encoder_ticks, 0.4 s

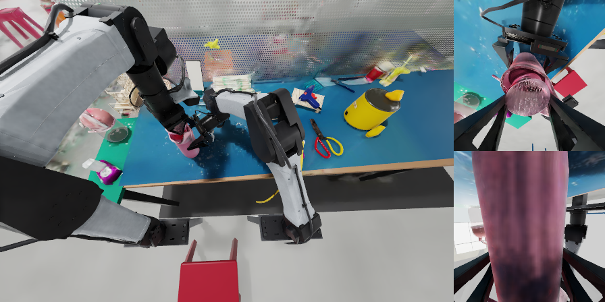R joints 30 139 106 -54 -74 92, 319 142 100, -47 84 -27, -87 -49 -1, 86. L joints -14 102 101 -89 1 34, 312 150 201, -1 -1 -100, -74 -67 1, 62. Camera 52 -4 554, 42 -3 -91, -4 -100 1
2393,3630,3253,1429,1205,3094,86,1891,3211,3196,1037,2055,2431,62

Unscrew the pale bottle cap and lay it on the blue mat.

2394,3629,3250,1428,1223,3095,45,1891,3211,3198,1036,2053,1786,52
